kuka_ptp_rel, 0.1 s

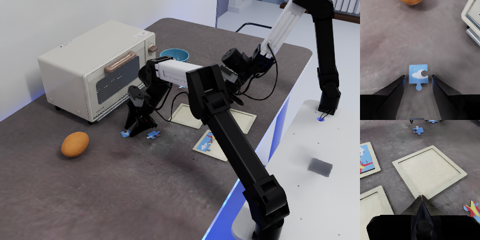R joints 20 105 40 23 -34 -28, 344 -78 15, 37 73 -58, 89 -45 -1, 0. L joints -27 152 134 -67 -38 -82, 511 157 12, 34 52 -78, 83 -55 0, 42. Camera -95 876 758, 40 -69 -61, -86 -51 0

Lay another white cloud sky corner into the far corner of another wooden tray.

R: PTP_REL {A1 0.06, A2 -0.05, A3 0.15, A4 -0.19, A5 0.04, A6 0.05}
L: PTP_REL {A1 0.00, A2 0.03, A3 0.07, A4 -0.05, A5 0.00, A6 0.00}
L: GRIP(41.3)
